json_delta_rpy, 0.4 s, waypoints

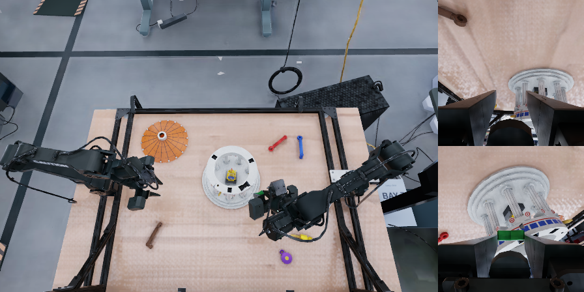R -51 -117 150, 51 49 -71, -38 87 33, 34. L -32 237 149, -10 -59 -80, 99 -7 -7, 37. Camera -265 1 1040, 41 3 -91, 1 -100 -2

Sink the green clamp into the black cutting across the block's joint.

{"right": {"position": {"x": 8.6, "y": 16.0, "z": 8.4}, "rotation": {"roll": -2.3, "pitch": -8.1, "yaw": 2.8}, "grip": 0.01}, "left": {"position": {"x": -0.1, "y": 0.0, "z": -0.2}, "rotation": {"roll": 0.1, "pitch": 0.0, "yaw": 0.0}}}
